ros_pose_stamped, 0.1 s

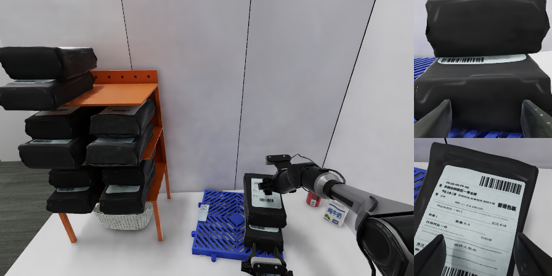R 486 -264 194, 66 5 -75, 9 -100 1, 56. L 347 -212 59, 98 -21 -5, -21 -98 -3, 58. Camera -90 -22 683, 89 -2 -45, -3 -100 -1
right_pose: {position: {x: 0.4859, y: -0.2635, z: 0.1936}, orientation: {x: -0.934, y: -0.043, z: -0.355, w: 0.013}}
right_gripper: {position: 0.0555}
left_pose: {position: {x: 0.3466, y: -0.2125, z: 0.0588}, orientation: {x: 0.718, y: -0.089, z: 0.688, w: 0.062}}
left_gripper: {position: 0.0580}

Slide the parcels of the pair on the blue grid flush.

right_pose: {position: {x: 0.4938, y: -0.2537, z: 0.1913}, orientation: {x: -0.930, y: -0.051, z: -0.364, w: 0.016}}
right_gripper: {position: 0.0549}
left_pose: {position: {x: 0.3565, y: -0.2143, z: 0.0570}, orientation: {x: 0.714, y: -0.090, z: 0.691, w: 0.068}}
left_gripper: {position: 0.0582}
